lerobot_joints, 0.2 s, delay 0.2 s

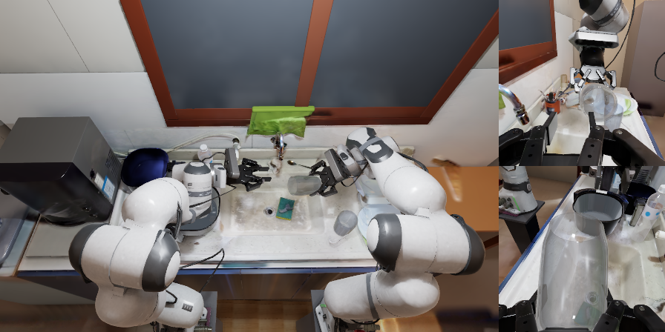R joints 2 -4 -12 -136 48 104 -140, 428 -199 257, -12 76 -64, 97 21 7, 70. L joints -15 -7 0 -145 -98 115 135, 445 -28 329, 14 -96 -23, -99 -15 2, 43. Camera -124 42 1277, 54 0 -84, -1 -100 0
{"right_j1.pos": 1.6, "right_j2.pos": -3.7, "right_j3.pos": -12.2, "right_j4.pos": -136.4, "right_j5.pos": 47.8, "right_j6.pos": 104.4, "right_j7.pos": -140.3, "right_grip.pos": 79, "left_j1.pos": -15.2, "left_j2.pos": -7.3, "left_j3.pos": 0.5, "left_j4.pos": -145.0, "left_j5.pos": -97.7, "left_j6.pos": 115.4, "left_j7.pos": 134.6, "left_grip.pos": 49}

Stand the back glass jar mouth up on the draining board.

{"right_j1.pos": -0.3, "right_j2.pos": 3.6, "right_j3.pos": -13.9, "right_j4.pos": -132.6, "right_j5.pos": 53.7, "right_j6.pos": 97.5, "right_j7.pos": -142.6, "right_grip.pos": 34, "left_j1.pos": -16.7, "left_j2.pos": -3.1, "left_j3.pos": -1.2, "left_j4.pos": -142.2, "left_j5.pos": -101.2, "left_j6.pos": 117.0, "left_j7.pos": 137.9, "left_grip.pos": 48}
